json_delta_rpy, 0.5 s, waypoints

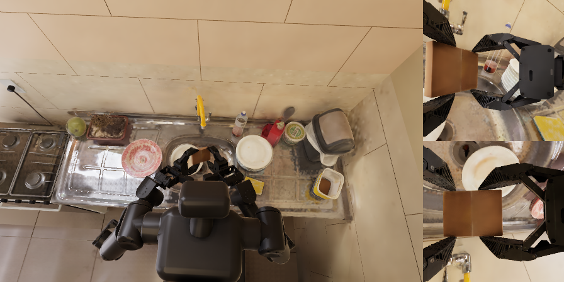R 408 13 112, 67 55 -50, 58 4 81, 83. L 391 49 122, 66 -62 -42, -58 -5 -82, 83. Camera -27 -31 1337, 38 2 -92, 5 -100 0

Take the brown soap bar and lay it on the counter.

{"right": {"rotation": {"roll": 0.0, "pitch": 0.0, "yaw": 0.1}, "grip": 1.00}, "left": {"position": {"x": -0.1, "y": -0.2, "z": 0.1}, "rotation": {"roll": 0.0, "pitch": 0.0, "yaw": 0.1}, "grip": 0.45}}
